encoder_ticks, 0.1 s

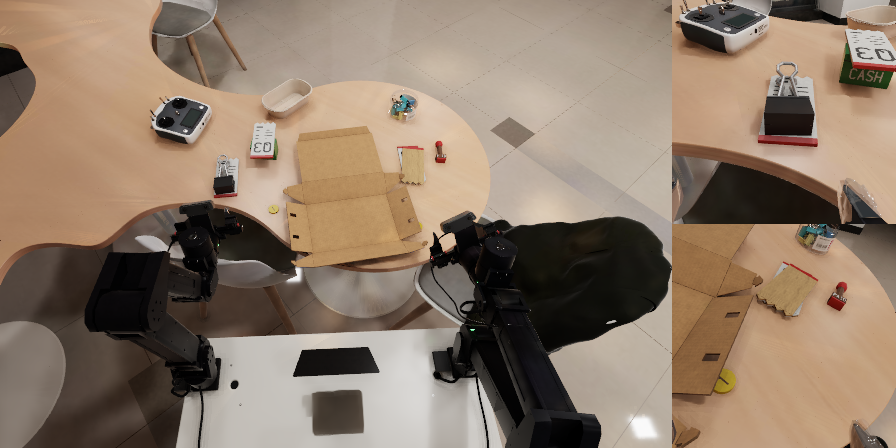R joints -6 37 13 3 -12 -23, 283 -299 134, 91 12 -39, 24 -93 28, 84. L joints -3 89 16 60 -9 -1, 383 317 93, 95 13 -27, 13 -99 -2, 78. Camera -145 12 875, 53 -3 -85, -5 -100 1
1977,2464,2195,2085,1909,1786,84,2010,3057,2235,2729,1943,2040,78

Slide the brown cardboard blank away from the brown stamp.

1979,2535,2242,2060,1885,1719,78,2004,3150,2317,2729,1934,2031,72
